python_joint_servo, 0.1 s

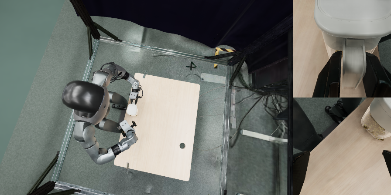R joints -43 -45 48 -1 -8 -13 82, 159 -80 130, -40 35 -85, 68 73 -2, 81. L joints -10 45 -32 25 -14 -32 -56, 153 86 79, 6 -88 -48, -100 -6 -1, 20. Camera 290 -25 1043, -5 19 -98, 97 23 0
right.servo_j([-0.753, -0.792, 0.839, -0.010, -0.146, -0.222, 1.435])
right.gripper.move(0.081)
left.servo_j([-0.180, 0.792, -0.567, 0.428, -0.239, -0.564, -0.973])
left.gripper.move(0.020)

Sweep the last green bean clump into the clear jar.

left.servo_j([-0.195, 0.772, -0.580, 0.506, -0.236, -0.614, -1.007])
left.gripper.move(0.000)
